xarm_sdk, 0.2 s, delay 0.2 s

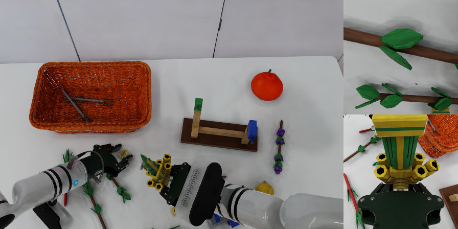R 332 6 99, 43 63 -65, 89 -42 19, 24. L 426 112 23, 56 -56 -62, 71 71 0, 34. Camera 110 -6 764, 50 -1 -87, -2 -100 0
right.set_servo_cartesian([332.5, 6.3, 98.9, 163.3, -47.5, 77.4])
right.set_gripper_position(321)
left.set_servo_cartesian([425.9, 111.8, 22.6, 180.0, 51.9, 135.0])
left.set_gripper_position(463)

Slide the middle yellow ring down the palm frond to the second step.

right.set_servo_cartesian([332.5, 6.3, 98.9, 163.3, -47.4, 77.3])
right.set_gripper_position(0)
left.set_servo_cartesian([426.3, 110.1, 14.4, 179.7, 51.9, 135.1])
left.set_gripper_position(0)
